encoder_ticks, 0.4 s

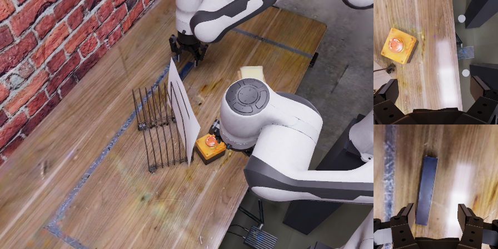R joints -4 35 9 -98 -5 134 45, 677 -198 98, 2 2 -100, -99 -12 -2, 52. L joints -1 -31 -12 -157 -25 130 54, 359 130 242, 4 -24 -97, -99 8 -6, 85. Camera 273 550 996, 26 -47 -84, -88 -48 0
2008,2447,2150,934,1988,3570,2562,52,2037,1701,1917,259,1765,3525,2665,85

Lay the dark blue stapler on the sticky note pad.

2020,2498,2136,1006,1977,3534,2584,52,2037,1701,1917,259,1765,3525,2665,85
